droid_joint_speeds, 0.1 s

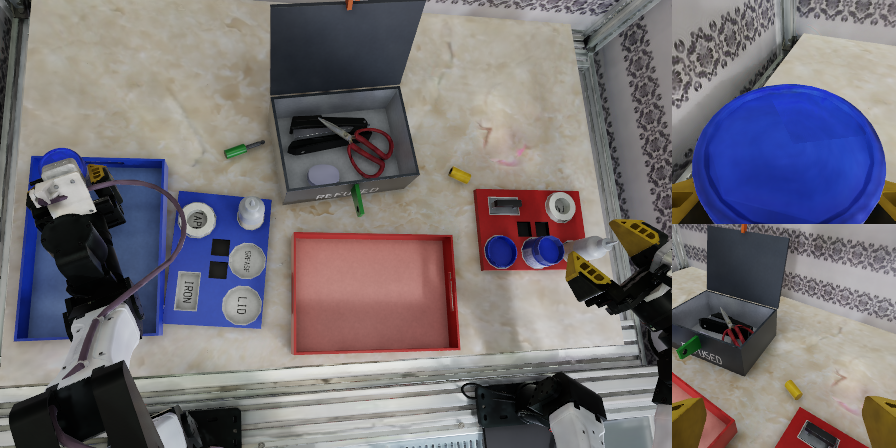R joints -33 40 37 -25 -62 -28, 249 -293 263, 84 50 -23, 52 -85 5, 78. L joints 22 92 27 45 -2 0, 390 450 103, 87 35 -35, 37 -93 -2, 56. Camera 153 202 860, 20 -19 -96, -5 -98 19

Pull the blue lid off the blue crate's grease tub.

[0.40, 0.02, 0.15, -0.03, 0.19, 0.04, 0.15, 0.00, -0.25, -0.04, -0.19, 0.21, 0.08, 0.84]
